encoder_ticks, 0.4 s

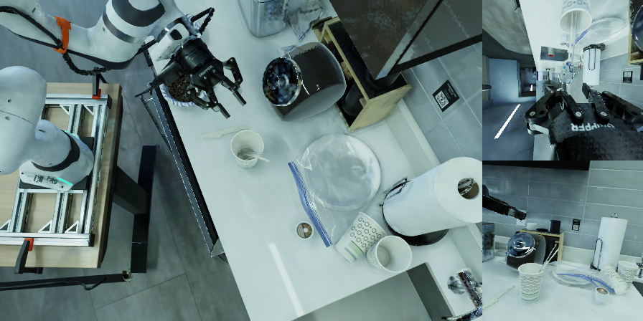R joints -9 -22 36 -147 -77 122 125, 505 36 288, 63 -71 -31, 75 66 1, 44. Camera 533 -333 1071, -1 30 -95, 100 2 0
1941,1802,2458,377,1171,3432,3475,44

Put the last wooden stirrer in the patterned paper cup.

1945,1805,2457,383,1180,3424,3465,44
